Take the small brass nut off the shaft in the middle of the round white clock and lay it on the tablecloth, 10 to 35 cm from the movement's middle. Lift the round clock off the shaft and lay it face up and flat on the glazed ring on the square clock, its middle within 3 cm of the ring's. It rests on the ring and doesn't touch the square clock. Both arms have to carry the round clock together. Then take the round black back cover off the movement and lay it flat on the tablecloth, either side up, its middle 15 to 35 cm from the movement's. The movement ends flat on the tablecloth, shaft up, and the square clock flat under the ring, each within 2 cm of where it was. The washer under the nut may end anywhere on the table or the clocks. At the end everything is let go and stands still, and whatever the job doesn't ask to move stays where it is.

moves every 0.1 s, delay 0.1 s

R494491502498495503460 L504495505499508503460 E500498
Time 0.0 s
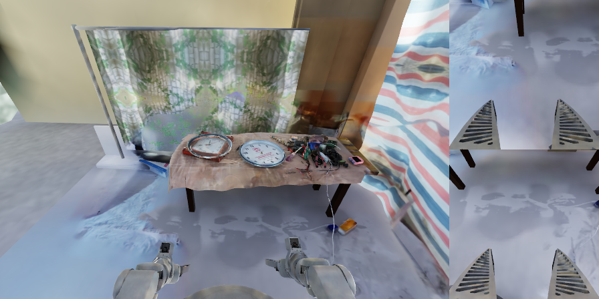C533 R567713353501587549600500498119e557609232 L449716347496586551600504500119e437608231 E500533

R489482505497490505460 L508489510498515507460
R485468512497484506460 L508479517497524511460
R483461513496480508460 L509474520496530513462
R487459516497479506460 L503470522496531514472
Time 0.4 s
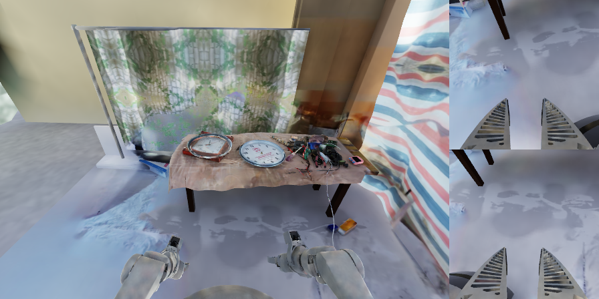C533 R559705354485589543598510515055e566609236 L456711350501588548596513473054e431606239 E500533

R491460517498479504483 L500468523496530515494
R492461516500479503500 L498466523497529515500
R496462516500480502500 L496464524497529514500
R497464516501480501500 L494463524497529513500
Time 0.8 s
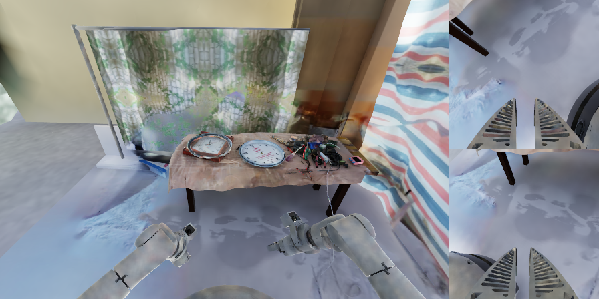C533 R551690358466588532588519543025e585606248 L463701354505592539570524433035e416596261 E500533

R500463519502480500500 L493460526497528513500
R501465518502480498500 L494458525498527512500
R503466519503481496500 L495455526498527511500
R505466520504481495500 L497455522497527510500
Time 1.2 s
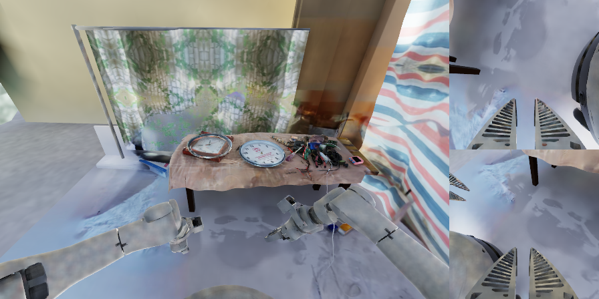C533 R546676361457588519569518570025e600597263 L464688356504596527527525407035e408576285 E500533

R507467521504481494500 L498453522498526509500e495454533
R509468522504482492500 L499453519498526509500e495456526
R510467522504482491500 L500456511497527509500
R511468522504482490500e513465535 L498454510497526508500
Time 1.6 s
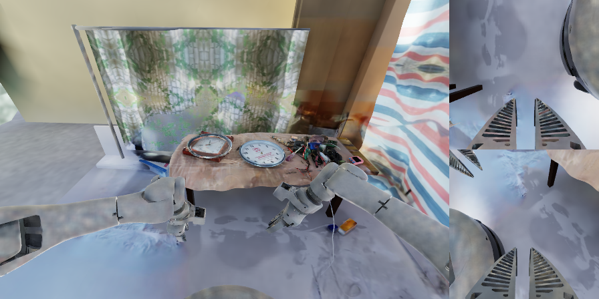C533 R547667364462592510548511587025e606586276 L464673358500598520486520403035e406558297 E500533

R513469522504482489500e511463535 L497455508496525507500
R515467525504482487500 L496456504496525507500e495453512
R516468525504482485500 L495457501496526507500e495452509
R514470522503483484500 L494450504498525506500
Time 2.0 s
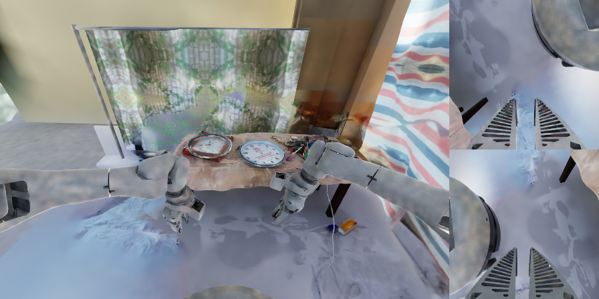C533 R551660367476597504528503596025e608575288 L463660356497599513455510411035e404544301 E500533

R515472521502483483500e493458536 L493452500497524505500
R512477518501486485500e494456533 L493461497498519504500
R511472525503490488500 L494464503500515503500
R504481517502494494500 L497480501500508502500e500476499
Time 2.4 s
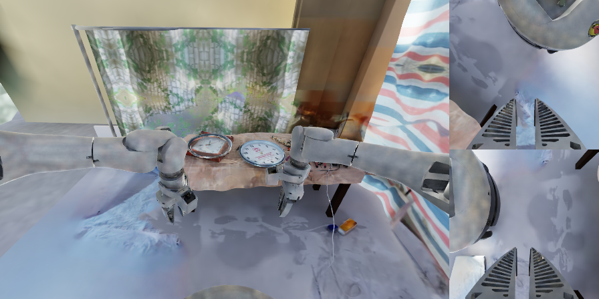C533 R558653371500600500505500600025e605562299 L460643354494599509428502431036e402527302 E500533

R499490509 L499490504
R500497503 L501497503
hold
hold
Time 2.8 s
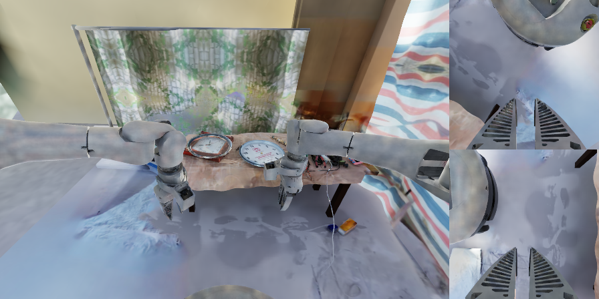C533 R558651374502600502503498600025e604558303 L459641355493599510427502432036e402523302 E500533

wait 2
B505500500
B510500500
B515500500
B519500500
B521500500
B522500500
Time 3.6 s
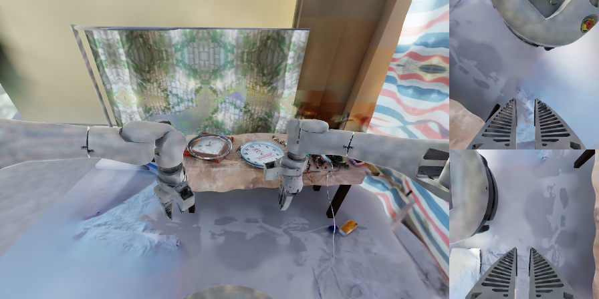C533 R553649375502600501503499600025e598556303 L454639356493599510426502433036e397521304 E500533

B522500500
B522500500
B522500500
B522500500
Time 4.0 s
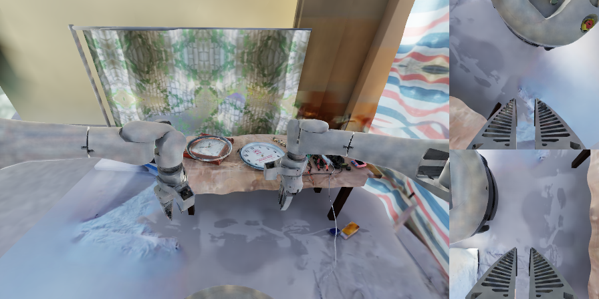C534 R561653375502600501502499600025e608560304 L463643355493599510427502432036e406525302 E500533

B522500500
B522500500
B522500500
B522500500
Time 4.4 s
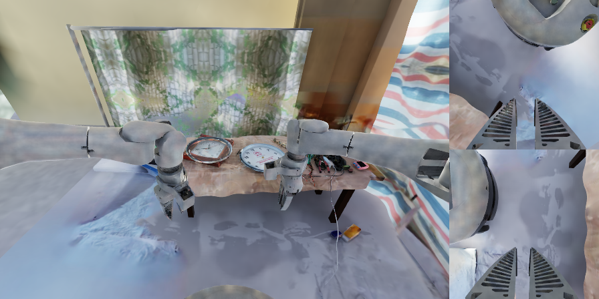C533 R557651375502600501503499600025e603558303 L459641356493599510426502432036e402523303 E500533

B523499500
B523499500
B523499500
B523499500
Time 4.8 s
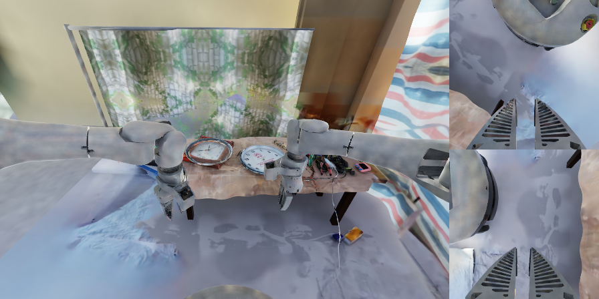C533 R558650375502600501503499600025e604557304 L459639356493599510426502432036e402521304 E500533

B522499500
B522499500
B522499500
B522499500
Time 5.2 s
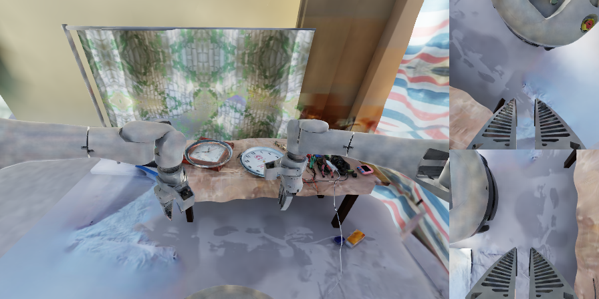C534 R562655374502600501502499600025e608562303 L463645354493599510427502432036e407527301 E500533

B522499500
B522499500
B522499500
B522499500
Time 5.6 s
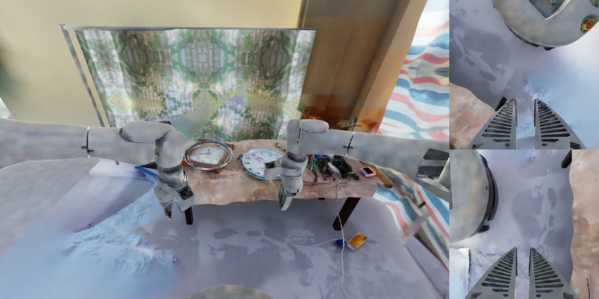C533 R554651374502600501503499600025e599558303 L455641356493599510426502433036e398523304 E500533

B523499500
B523499500
B523499500
B522499500
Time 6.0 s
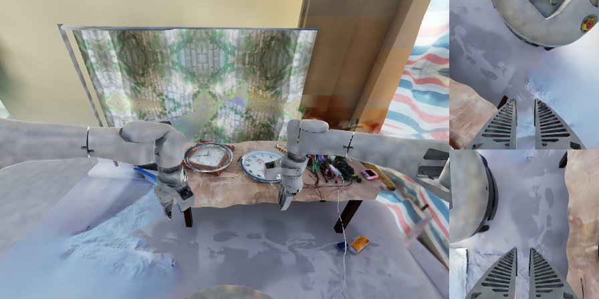C533 R555651374502600501502499600025e602558303 L457641355493599510427502432036e400523302 E500533

B522499500
B522499500
B522499500
B522499500
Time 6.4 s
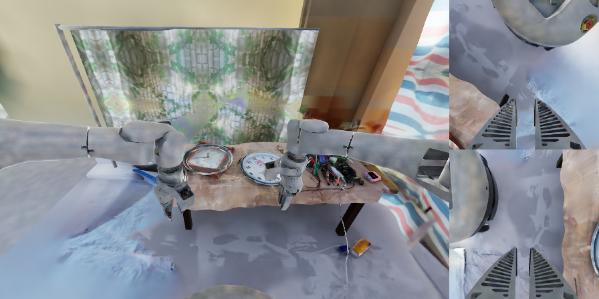C533 R559655370502600501502499600025e606562299 L461645351493599510427502432036e404527299 E500533

B522499500
B522499500
B522499500
B523499500
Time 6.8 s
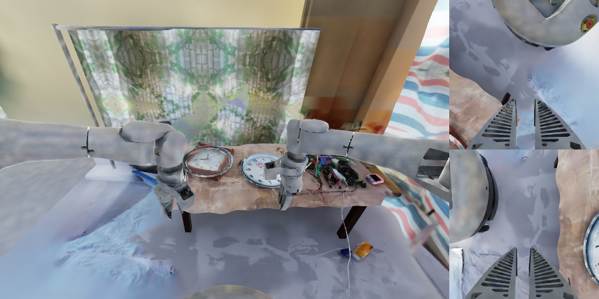C534 R558652375502600501503499600025e604559303 L460642356493599510426502432036e402524303 E500533

B523499500
B523499500
B522499500
B522499500
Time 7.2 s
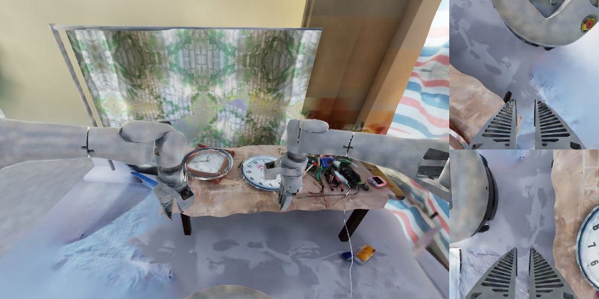C533 R557649369502600501502499600025e603556298 L458639350493599510427502432036e401521297 E500533

B522499500
B522499500
B522499500
B522499500
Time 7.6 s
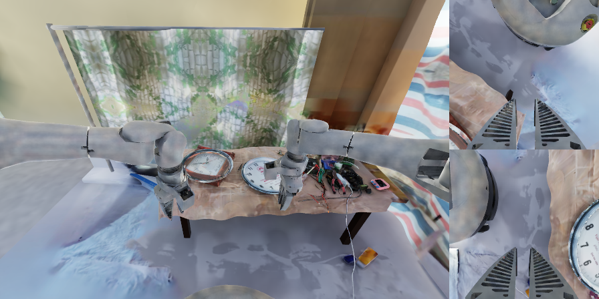C534 R558653370502600501502499600025e604560299 L459643350493599510427502432036e403525298 E500533

B522499500
B522499500
B523499500
B523499500
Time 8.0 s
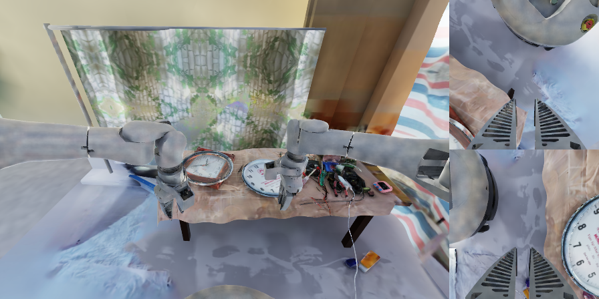C533 R554652377502600501502499600025e601559306 L456642357493599510427502431036e399524304 E500533

B523499500
B522499500
B522499500
B522499500
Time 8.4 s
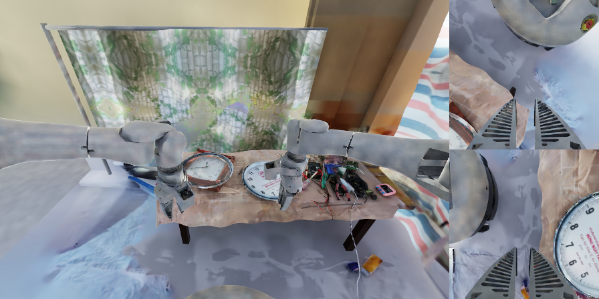C534 R561650378502600501502499600025e607557307 L463640359493599510427502432036e406522306 E500533

B522498500
B522498500
B522498500
B522498500
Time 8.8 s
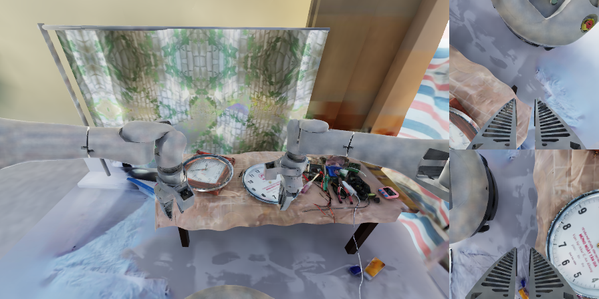C534 R558651373502600501502499600025e605558302 L460641354493599510427502432036e403523301 E500533

B523498500
B523498500
B523498500
B523498500
